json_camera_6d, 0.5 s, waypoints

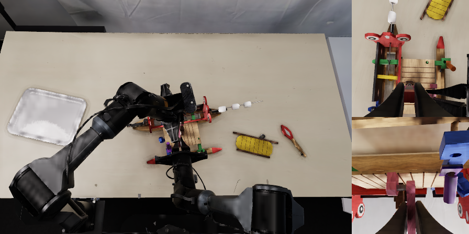R 11 85 858, -10 -64 76, -99 10 -5, 7. L 19 -1 748, 47 16 87, 20 94 -28, 8. Camera 933, 2 -34 -94
{"right": {"position": [0.011, 0.085, 0.858], "rotation": [0.044, 0.765, 0.643, -0.994, 0.096, -0.046], "gripper": 0.007}, "left": {"position": [0.019, -0.001, 0.748], "rotation": [0.861, -0.305, -0.408, 0.199, 0.938, -0.283], "gripper": 0.008}}

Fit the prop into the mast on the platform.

{"right": {"position": [0.014, 0.085, 0.859], "rotation": [0.046, 0.764, 0.644, -0.995, 0.090, -0.036], "gripper": 0.000}, "left": {"position": [0.020, 0.004, 0.746], "rotation": [0.868, -0.271, -0.416, 0.170, 0.950, -0.263], "gripper": 0.000}}
